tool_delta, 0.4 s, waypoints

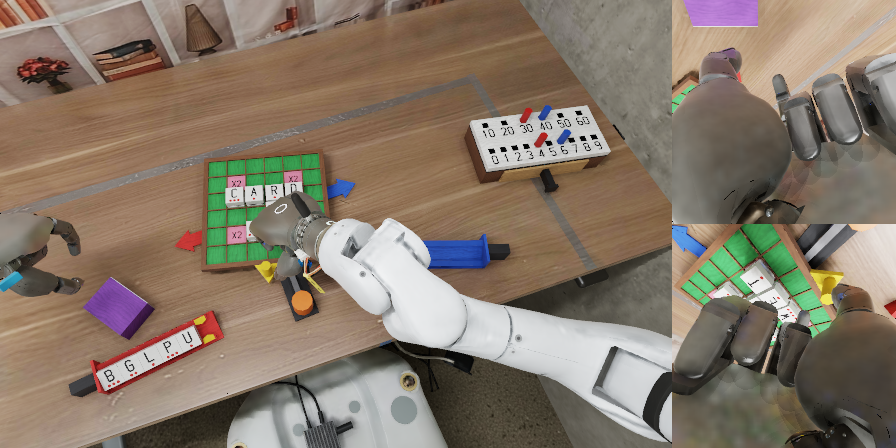R -94 680 272, 0 100 0, 41 0 -91, 33, tips -64 -142 231, -60 -183 231, -30 -138 133, -6 -138 135, 8 -150 123. L -386 633 237, 0 100 0, -33 0 94, 39, tips -67 141 221, -67 191 222, -35 150 122, -17 156 123, 5 158 114. Camera 783, 0 90 44, 100 0 0

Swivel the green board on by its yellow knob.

R481493518500500500502t500500500i500500500 L501500500500500500502t500501500i500499500l500500500
